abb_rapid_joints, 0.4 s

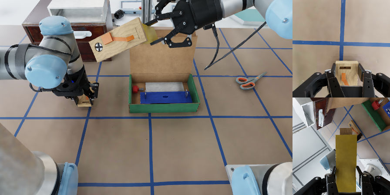R joints 92 -106 127 -116 -29 40, 357 5 330, 1 88 -47, -57 -38 -73, 44. L joints -88 -91 -139 -39 90 180, 365 253 33, 0 0 -100, -2 100 0, 52. Camera -78 32 577, 65 -3 -76, -2 -100 2
T_ROB_R: MoveAbsJ [91.9,-106.2,126.6,-116.2,-28.6,40.2], vmax, fine, tool0;
T_ROB_R: g_MoveTo 44.2;
T_ROB_L: MoveAbsJ [-87.8,-90.8,-139.1,-39.3,90.1,180.1], vmax, fine, tool0;
T_ROB_L: g_MoveTo 52.4;

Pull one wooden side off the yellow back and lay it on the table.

T_ROB_R: MoveAbsJ [92.1,-106.1,126.3,-116.2,-28.9,86.0], vmax, fine, tool0;
T_ROB_R: g_MoveTo 4.4;
T_ROB_L: MoveAbsJ [-87.8,-93.8,-140.6,-34.8,90.1,180.1], vmax, fine, tool0;
T_ROB_L: g_MoveTo 69.6;
